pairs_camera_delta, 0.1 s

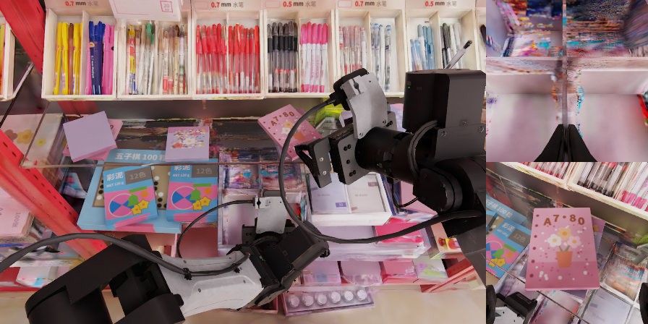R 130 -39 507, -44 -23 87, 84 -44 31, 98. L 46 119 703, -3 -38 92, 100 -1 3, 4. Camera 712, 1 -58 -82

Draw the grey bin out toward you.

R: position x=+0 y=+0 z=+0 rotation rx=+0.1 ry=+0.0 rz=+0.0 | L: position x=-3 y=+1 z=-1 rotation rx=-0.4 ry=-0.7 rz=+0.5 grip=-4
